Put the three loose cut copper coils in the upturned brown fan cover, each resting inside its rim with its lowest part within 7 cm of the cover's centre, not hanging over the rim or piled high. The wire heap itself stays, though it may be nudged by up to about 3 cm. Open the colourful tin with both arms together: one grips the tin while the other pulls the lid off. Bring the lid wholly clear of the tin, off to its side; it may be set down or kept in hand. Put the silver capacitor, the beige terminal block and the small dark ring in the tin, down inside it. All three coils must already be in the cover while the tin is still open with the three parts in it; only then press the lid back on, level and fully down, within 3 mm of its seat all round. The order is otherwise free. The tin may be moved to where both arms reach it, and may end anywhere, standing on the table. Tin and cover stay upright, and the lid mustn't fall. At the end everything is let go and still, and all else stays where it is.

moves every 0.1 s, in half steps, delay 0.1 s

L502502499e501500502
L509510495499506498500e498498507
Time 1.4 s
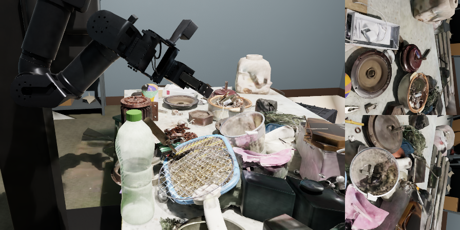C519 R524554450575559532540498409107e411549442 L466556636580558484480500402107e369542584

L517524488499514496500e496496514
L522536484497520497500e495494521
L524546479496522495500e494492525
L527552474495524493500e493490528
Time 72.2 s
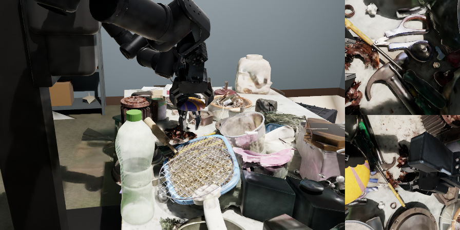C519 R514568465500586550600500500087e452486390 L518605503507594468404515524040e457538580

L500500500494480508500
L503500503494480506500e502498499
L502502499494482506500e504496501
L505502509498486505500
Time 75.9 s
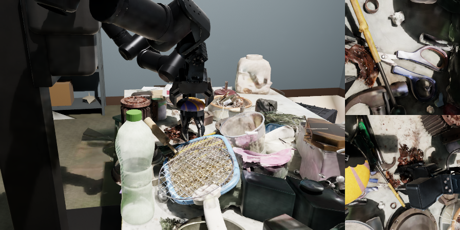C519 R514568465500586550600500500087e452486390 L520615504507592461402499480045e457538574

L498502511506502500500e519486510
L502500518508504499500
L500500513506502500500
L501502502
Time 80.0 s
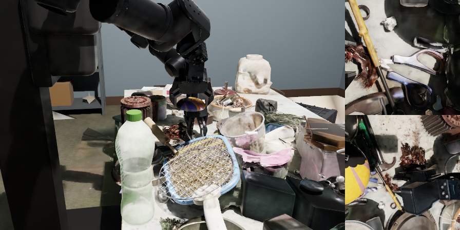C519 R514568465500586550600500500087e452486390 L524614501507592462401501484033e469526575

L499506504501498502500
L496508506501500502494
L494508508501500502494
L496508512501498502488
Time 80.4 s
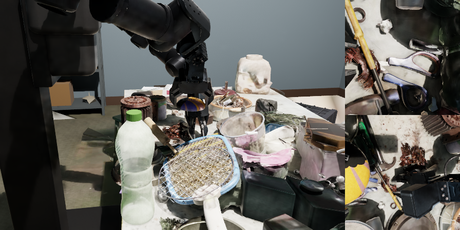C519 R514568465500586550600500500087e452486390 L525614500508592461401502484028e469526574

L494510513503498503488
L496510512503498503488
L496510512503498501489
L494510513503498501494
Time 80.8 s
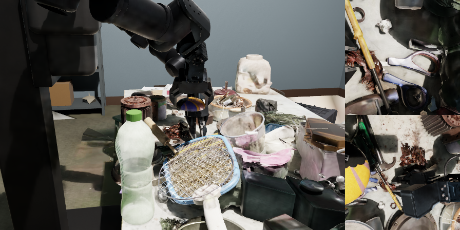C519 R514568465500586550600500500087e452486390 L525614500508591460401501484021e469526575

L494510513503498503494
L494508519503498503494
L492506526503498503504
L490504531
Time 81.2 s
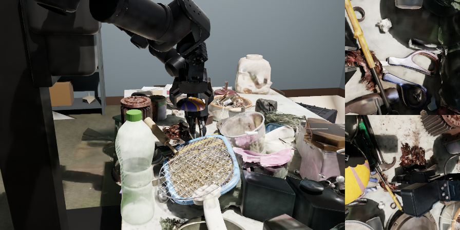C519 R514568465500586550600500500087e452486390 L524614500508591460401502484021e469526576

L491502533
L493492528
L495484523
L496478518
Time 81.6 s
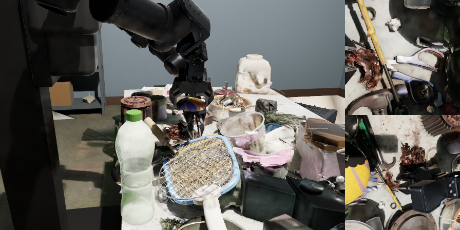C519 R514568465500586550600500500087e452486390 L523612504507592461401501484021e469526580

L496484518
L497482516
L499480515
L500476513
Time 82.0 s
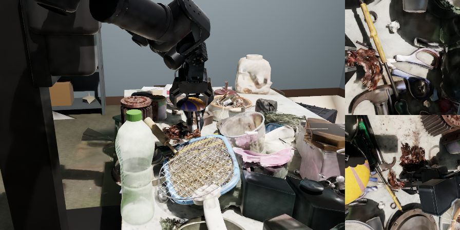C519 R514568465500586550600500500087e452486390 L522607505507592461401501484021e470524583

L499476515
L498476513
L499478515
L498478513
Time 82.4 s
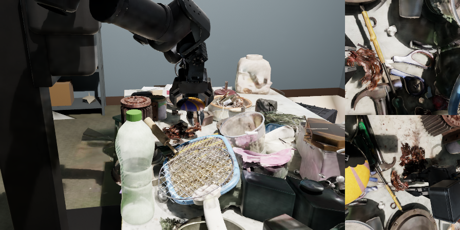C519 R514568465500586550600500500087e452486390 L522601505508592461401501484021e471522585

L499476515
L498476513
L499476515
L496476514
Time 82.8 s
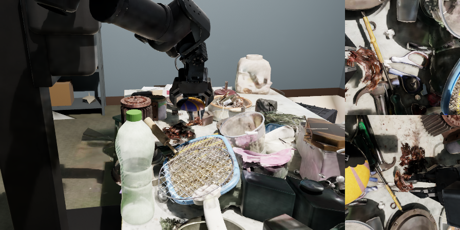C519 R514568465500586550600500500087e452486390 L522595506508592461401501484021e472520587

L499478515
L498490513
L498500513
L496506512
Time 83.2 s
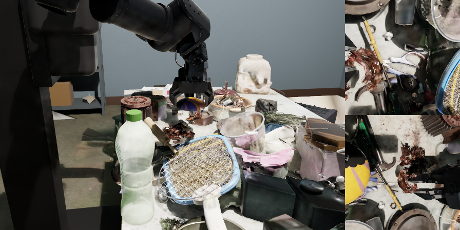C519 R514568465500586550600500500087e452486390 L522590506508592460401502484021e473519588

L498506511
L498508511
L498508511
L496508512
L496506512
L498506511
L498508511
L498508511
L498508511
L496508512
L496510514e496502508
L498512518498496501500e494504519
L497520522491494499500e487506534
L497526533489490498500e479508550
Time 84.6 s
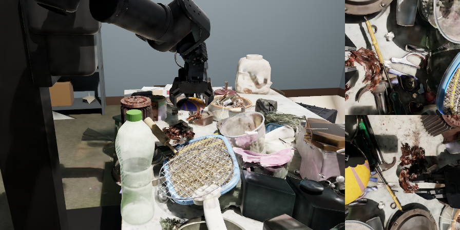C519 R514568465500586550600500500087e452486390 L523591507509591458402502482021e472519591

L494530543486484496500e473510561
L494528549482480496500e463508570
L494526561480472497500e456506579
L496522573478464497500e449502584
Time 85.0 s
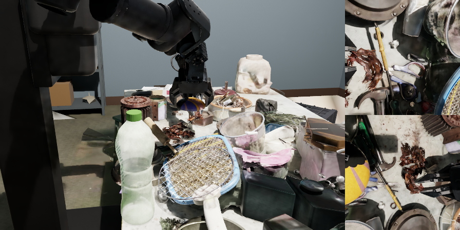C519 R514568465500586550600500500087e452486390 L523594514519583448405502470021e466520603

L499516587478456497500e440498587
L504512607480446497500e433494587
L504508626483438500500e426488586
L502508648486430503500e423482581
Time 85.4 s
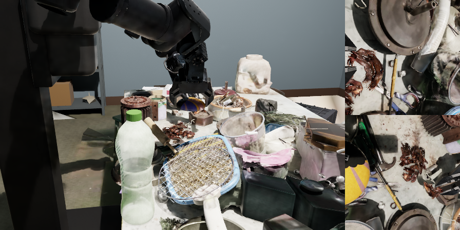C519 R514568465500586550600500500087e452486390 L526594531542572445422498438021e454519620

L498508666491424503500e419474576
L485512684496422506500e419468569
L469514694500422511500e420464560
L455516696505424513500e423462553
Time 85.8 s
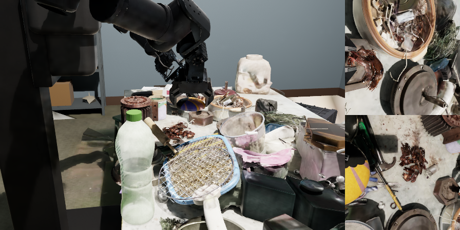C519 R514568465500586550600500500087e452486390 L527594566566570471468491406021e439514634

L442514690507428514500e428462543
L428514674508434516500e434462536
L423512653508442516500e444464528
L427508622507452514500e454470521
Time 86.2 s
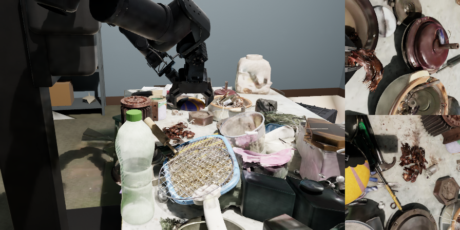C519 R514568465500586550600500500087e452486390 L517595603564576509520494402021e426506643

L440506589506464511500e467478514
L461506550505480507500e479486507
L480506520503494503500e491494503
L489506504
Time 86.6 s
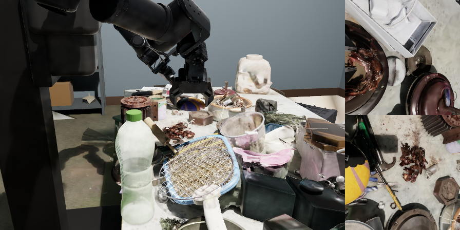C519 R514568465500586550600500500087e452486390 L508595619556579525542499409021e420502645

L491506503
L492504503
L492504503
L492504503
L492504503
L492506503
L494504502
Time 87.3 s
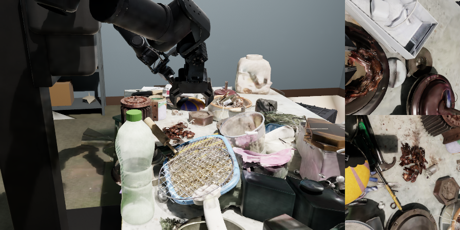C519 R514568465500586550600500500087e452486390 L507595619556579526542500409021e419502645

L496504501
L496502501
L496502501
L496502501
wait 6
L500512500
L500524500
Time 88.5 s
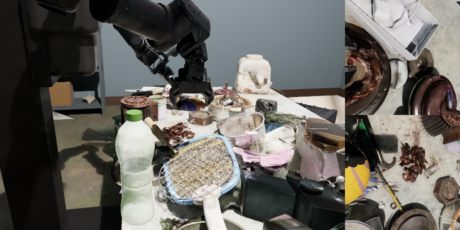C519 R514568465500586550600500500087e452486390 L507596619556579526542500409021e419502645

L501532497
L501532497
L501530497
L500530500
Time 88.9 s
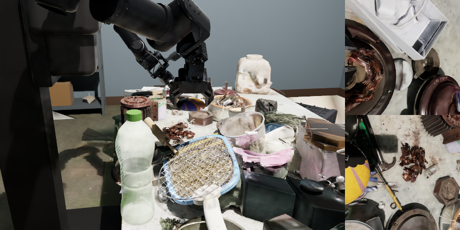C519 R514568465500586550600500500087e452486390 L507602619556579526542500409021e421505644

L501530497
L499530498
L501524497
L500518500
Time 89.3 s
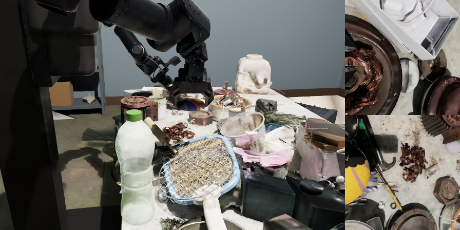C519 R514568465500586550600500500087e452486390 L507607619556579526542500409021e422508643

L502510499500500500514
L502504499500500500510
L502500499500500500506
hold
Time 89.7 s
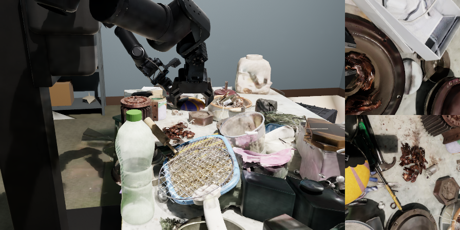C519 R514568465500586550600500500087e452486390 L507609619556579526542500409030e423509642

hold
hold
L497490497
L492478494
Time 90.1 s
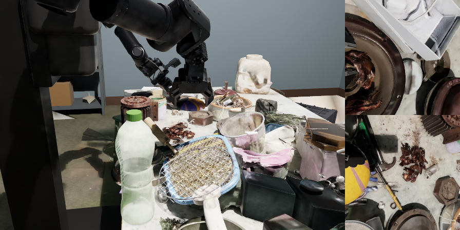C519 R514568465500586550600500500087e452486390 L506609619556579526541500409030e423509642

L490472495
L490472497
L492474496
L496470499500500500509
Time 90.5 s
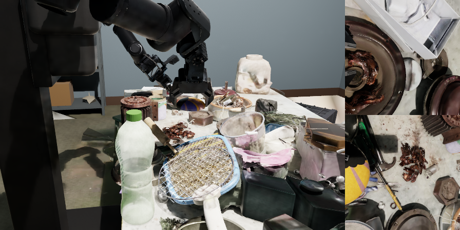C519 R514568465500586550600500500087e452486390 L504605618555579525541500409030e421506644

L500468500500500500509
L503466503499498498507
L503466501
L503466501
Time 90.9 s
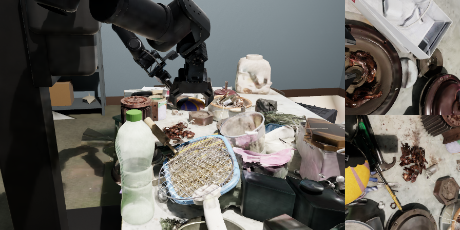C519 R514568465500586550600500500087e452486390 L503599617555580525541500409038e419503645

L503466501
L503470503
L503482503
L505492502
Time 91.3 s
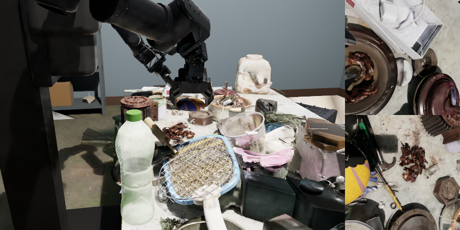C519 R514568465500586550600500500087e452486390 L503594617555580525541500409038e417500646

L503496501
L503496501
L503496501
L503496501
L503496503
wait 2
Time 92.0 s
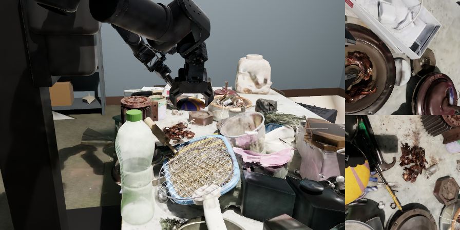C519 R514568465500586550600500500087e452486390 L503593617555579525542500409038e418500646

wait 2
L507504485500506500500e508506497
L525512438496522499500e527516492
L546522373489546500500e555530482
L553526320487566500500e583538470
L548524290492580501500e605536456
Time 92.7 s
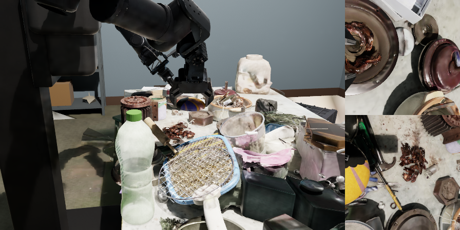C519 R514568465500586550600500500087e452486390 L509596600559580508519496402038e425504643

L532520279497590503500e624526443
L512516290505594507500e633510432
L495516324513594508500e631492421
L485516367522588507500e621476417
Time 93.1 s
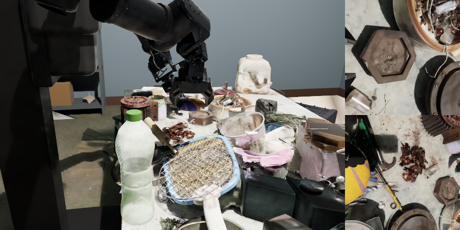C519 R514568465500586550600500500087e452486390 L513601556547583471456494410038e448508632

L483516417530578506500e606466416
L491512457532564506500e585462423
L498506484529544504500e561466438
L503502497520526502500e535478462
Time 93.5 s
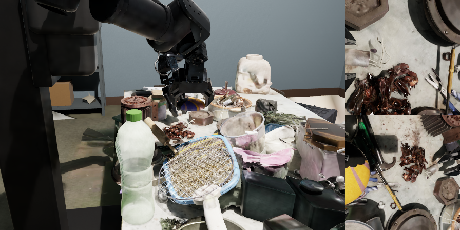C519 R514568465500586550600500500087e452486390 L509604541526591469417504444038e467502617

L502502499508510499500e514490485
L499504503
L498504501
hold
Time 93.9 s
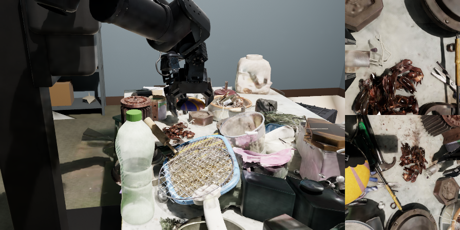C519 R514568465500586550600500500087e452486390 L509604541523593473413507451038e472500612

hold
L500506494511502502500
L501512491523502505500
L505514485525502504500
L508512487525500504500
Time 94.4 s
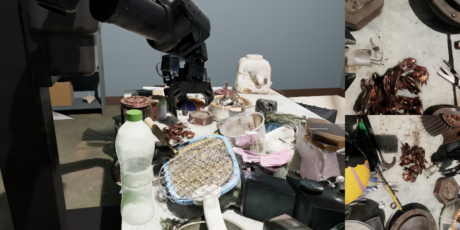C519 R514568465500586550600500500087e452486390 L509606540521596483413510452038e475500606

L507520489515500501500
L507526489
L504532499
L501532497
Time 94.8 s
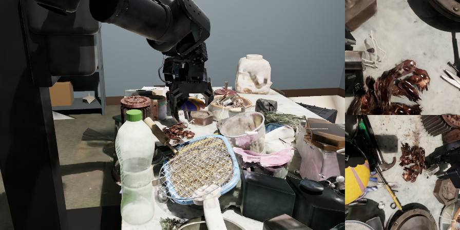C519 R514568465500586550600500500087e452486390 L511610539521597491413514453038e478502598

L499526498
L499518496e492522496
L499514498e491522499
L496508495499500503492
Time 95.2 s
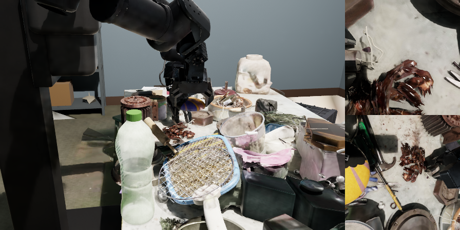C519 R514568465500586550600500500087e452486390 L512614538521597492413515453038e477505596

L498504501499500503492
L500502500500500500484
L500502500500500500484
L499500498500500500484
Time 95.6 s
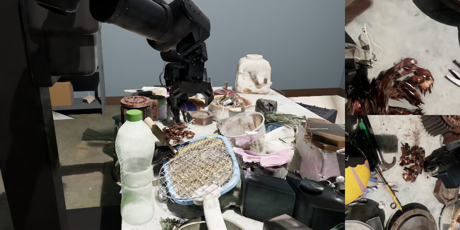C519 R514568465500586550600500500087e452486390 L512615538520598492413514453028e477507596

L499500498500500500484
L499502498500500500492
L499502498500500500492
L499488498500500500492
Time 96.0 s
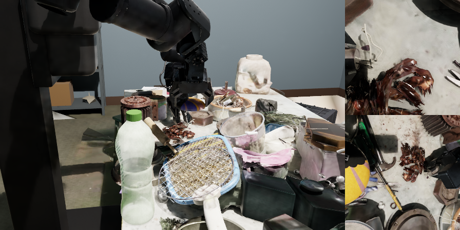C519 R514568465500586550600500500087e452486390 L512615538520598492413514453027e477506596

L497476499
L502470499
L504470501
L502468499
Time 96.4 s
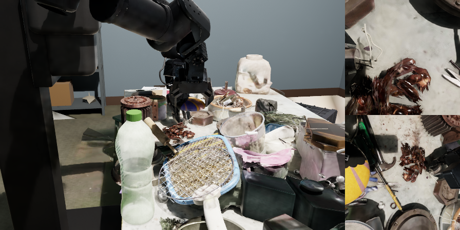C519 R514568465500586550600500500087e452486390 L511611538519598492413513453027e477504597

L502468499
L502480499
L503480501e495500510
L500474500e496500512
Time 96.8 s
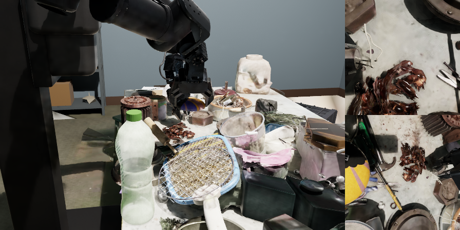C519 R514568465500586550600500500087e452486390 L511606538520598492413514453027e478502599

L501470497
L501470497
L504468499
L504468499
